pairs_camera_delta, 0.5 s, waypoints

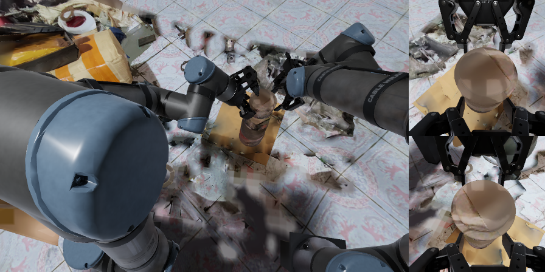R 255 -127 782, -50 44 75, -21 -90 39, 66. L 169 -111 775, 60 19 78, 23 89 -39, 66. Camera 1002, -7 -38 -92

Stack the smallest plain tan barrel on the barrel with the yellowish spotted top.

R: position x=+8 y=-3 z=-3 rotation rx=-0.3 ry=-0.4 rz=+0.7 grip=+22 | L: position x=-10 y=+2 z=-1 rotation rx=+0.6 ry=+0.7 rz=+0.3 grip=+22
